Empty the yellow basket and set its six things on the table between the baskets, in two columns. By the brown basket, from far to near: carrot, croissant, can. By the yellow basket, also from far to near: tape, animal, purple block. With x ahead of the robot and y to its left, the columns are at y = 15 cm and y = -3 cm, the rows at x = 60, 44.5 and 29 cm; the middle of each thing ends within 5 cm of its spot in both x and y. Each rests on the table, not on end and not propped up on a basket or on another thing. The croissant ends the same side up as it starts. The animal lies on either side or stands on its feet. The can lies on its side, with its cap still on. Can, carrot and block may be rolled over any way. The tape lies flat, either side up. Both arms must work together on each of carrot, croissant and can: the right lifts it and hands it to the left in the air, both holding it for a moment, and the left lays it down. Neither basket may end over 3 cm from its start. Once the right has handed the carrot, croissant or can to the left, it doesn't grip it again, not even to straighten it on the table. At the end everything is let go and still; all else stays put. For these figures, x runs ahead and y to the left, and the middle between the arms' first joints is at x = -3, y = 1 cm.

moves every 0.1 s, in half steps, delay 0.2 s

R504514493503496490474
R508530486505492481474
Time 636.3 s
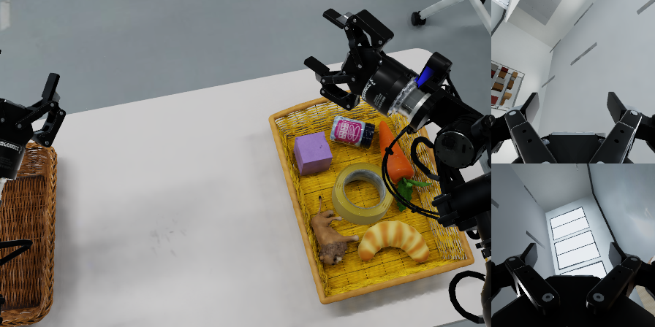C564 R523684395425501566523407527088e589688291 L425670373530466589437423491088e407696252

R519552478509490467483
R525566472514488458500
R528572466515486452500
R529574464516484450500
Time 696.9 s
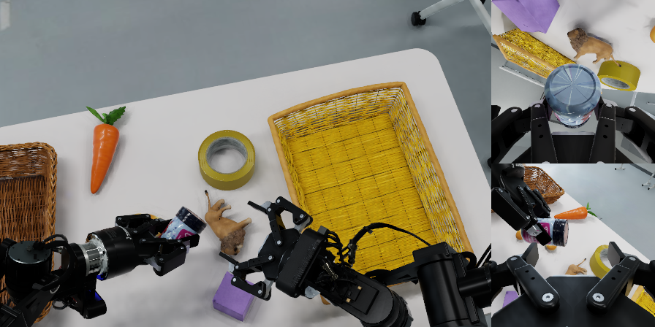C564 R495722330427539556451527417086e594664299 L473742329571555543435530570052e397681253

R504504499e517524484 L428560407513516543490
R504504499 L440562419510514540490
R502504499 L447564429507512535490
L467560454503510528490
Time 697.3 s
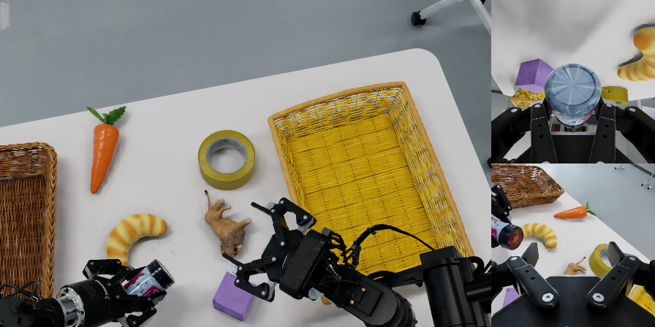C564 R495722330427539556451527417086e597666297 L460753313559569543438505578052e390676243

Re512518487 L480560474500506523490
Re514522485 L498546493501504511490
R504504501 L502536499
R504502501 L501520502500500500522
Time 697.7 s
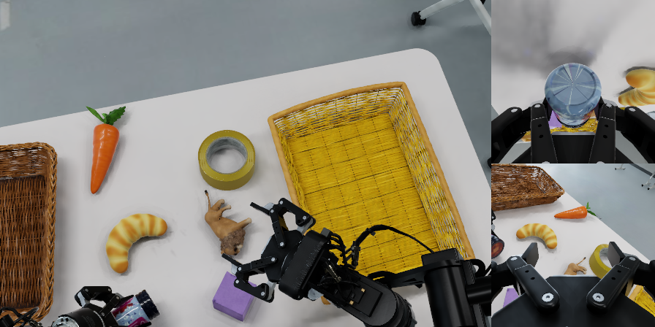C564 R495722330427539556451527417086e598668296 L454765305547578541443492582052e389677241

L500510500499500502522
Re507512490 L500504500499500502519
Re507512491
R502504501
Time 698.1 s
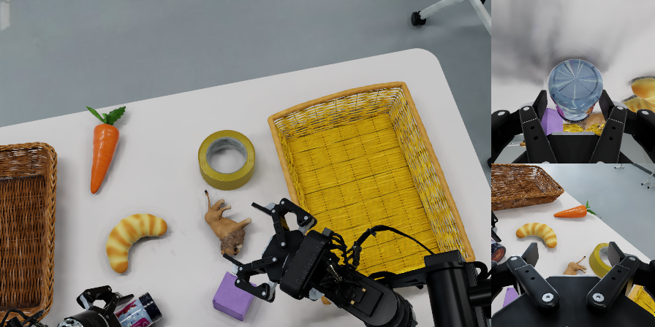C564 R495722330427539556451527417086e599669295 L455768305547578541443492582073e390679242

hold
hold
L492482498
L490464493
L482442491
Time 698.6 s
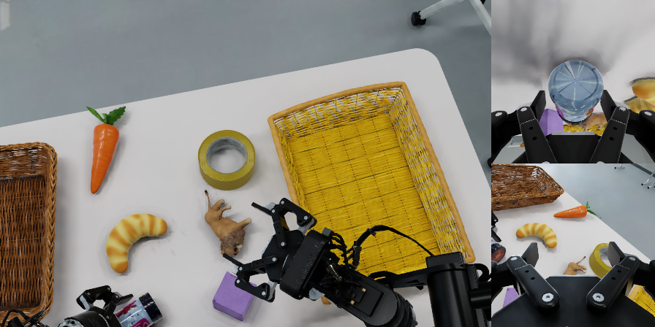C564 R496723330427539556451527417086e599670294 L455768304547579540443492582073e390678242

L480430488
L478426488
L478428488
L482442491
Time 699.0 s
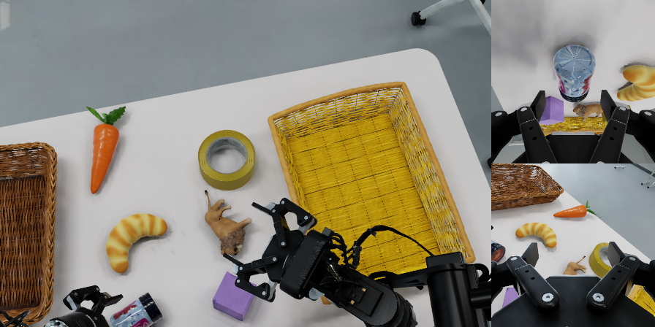C564 R496723330427539556451527417086e599670294 L452757302547579540443492582073e386671238

L485452494
L493472496
L496488501
hold
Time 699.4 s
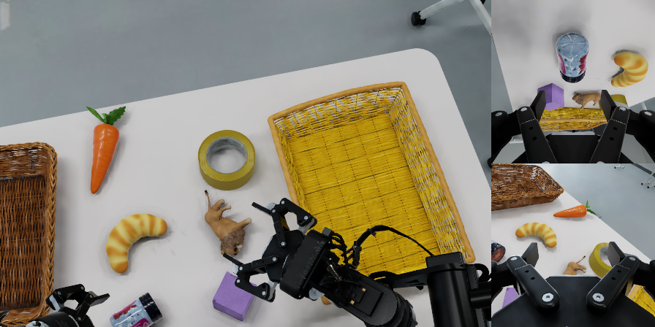C564 R496723330427539556451527417086e599670294 L449747299547579541443492582073e384664233

hold
L491502525502490499477
L484504550504482499477
L474508578506470500484
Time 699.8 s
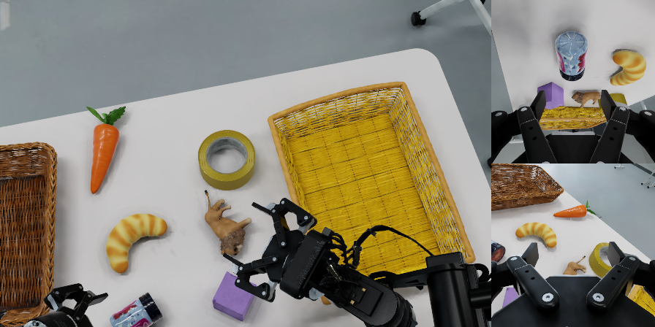C564 R496723330427540556451527417086e599670294 L448746301546578542441491580066e384665233

L469508595509462498500
L463506610509458498500
L461506618508456500500
L463508625510454503500
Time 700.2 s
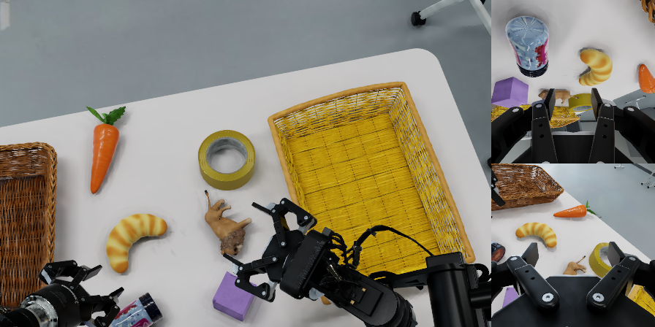C564 R496723330427540556451527417086e599670294 L442747317535576555425488565050e386669238

L468512624510452503500
L472522621510452503500
L475532620510454503500
L480538609510458503500
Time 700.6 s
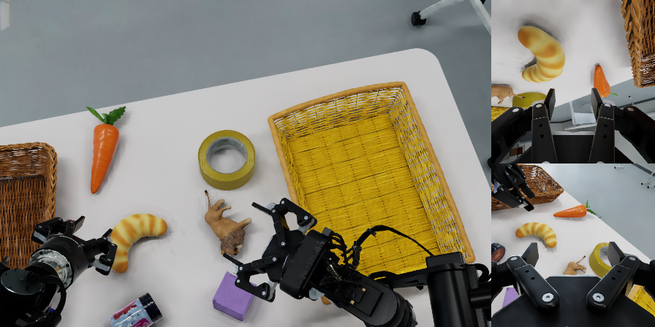C564 R496723330427540556451527417086e599670294 L433750342512572568408483535050e394679249

L483538597509460505500
L490528574505470504500
L494516559504478501500
L495504534504488501500
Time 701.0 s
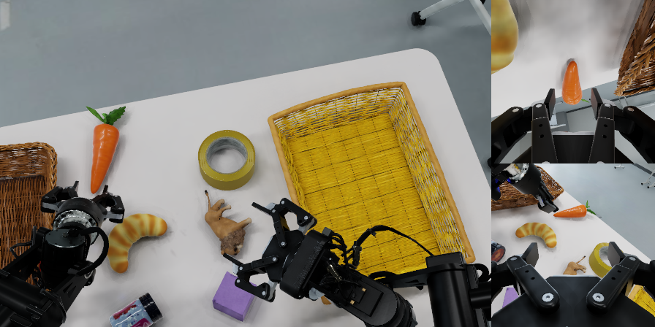C564 R496723330427540556451527417086e599670294 L428758364487568572402478503050e412689263

L503498511
hold
hold
hold
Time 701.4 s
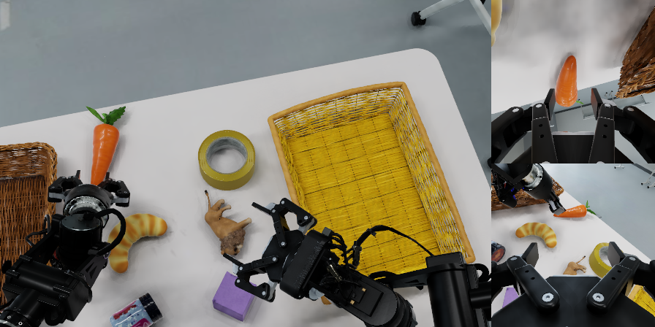C564 R496723330427540556451527417086e599670294 L427759368483567572402478498050e419690267

hold
L497506503
L498512506
L503514505
L505512505
L503512505
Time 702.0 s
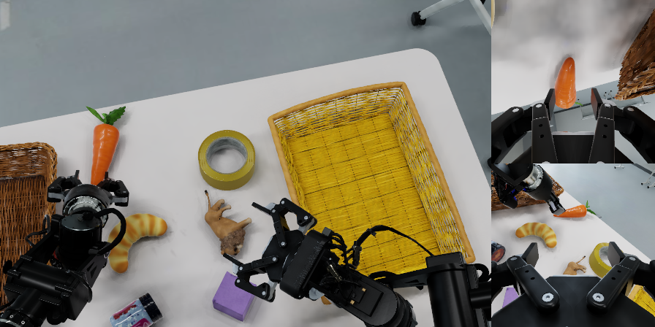C564 R496723330427540556451527417086e599670294 L426760368483567572403478497050e420690268

L503512505
L503512505
L503512505
L503512505
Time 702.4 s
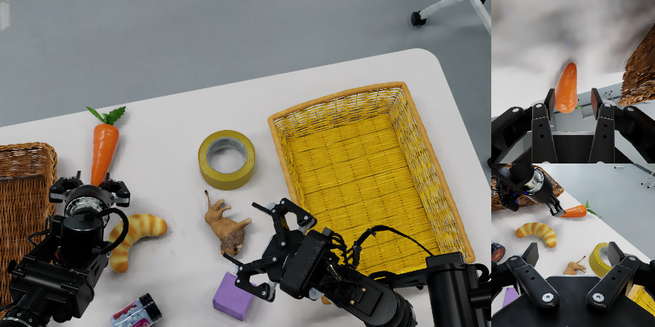C564 R496723330427540556451527417086e599670294 L426763369483567572403478497050e423691269

L503512505
L503512505
L505512505
L505512505
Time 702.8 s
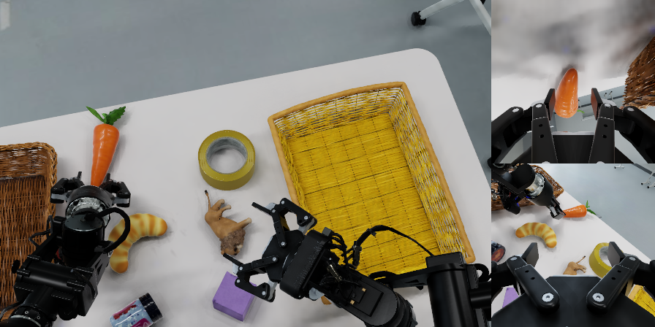C564 R496723330427540556451527417086e599670294 L426766370483567572403478497050e426692270

L505512505
L503508505
L503504503
L503502503
